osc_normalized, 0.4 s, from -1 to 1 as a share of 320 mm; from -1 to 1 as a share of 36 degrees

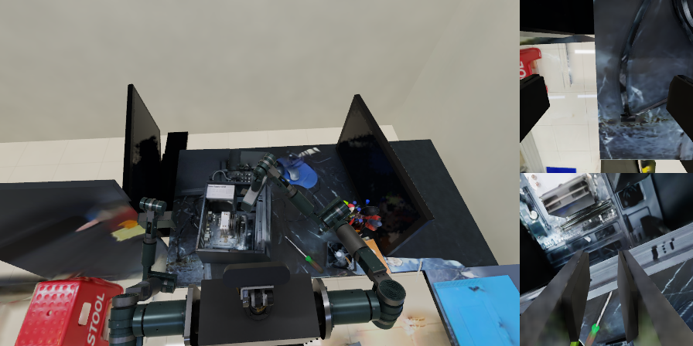R 469 5 288, 10 12 -99, 88 -48 3, 18. L 433 425 136, 3 -1 -100, 1 -100 1, 80. Camera -122 2 1393, 56 -3 -83, -6 -100 0

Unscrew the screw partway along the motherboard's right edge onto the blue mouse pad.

[-0.194, 0.156, -0.117, -0.124, 0.089, 0.488, 0.58, 0.000, 0.000, 0.000, 0.000, 0.000, 0.000, -1.00]
